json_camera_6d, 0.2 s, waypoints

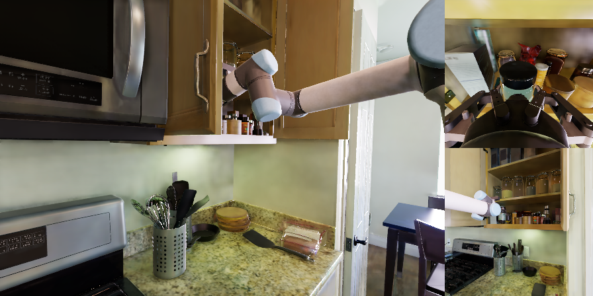R -72 -155 809, -69 31 65, 68 -1 73, 65. Camera 494, 2 -100 -4
{"arm": {"position": [-0.072, -0.155, 0.809], "rotation": [-0.235, -0.950, 0.208, 0.680, -0.007, 0.733], "gripper": 0.065}}

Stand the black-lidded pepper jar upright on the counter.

{"arm": {"position": [-0.051, -0.157, 0.792], "rotation": [-0.232, -0.952, 0.201, 0.680, -0.011, 0.733], "gripper": 0.025}}
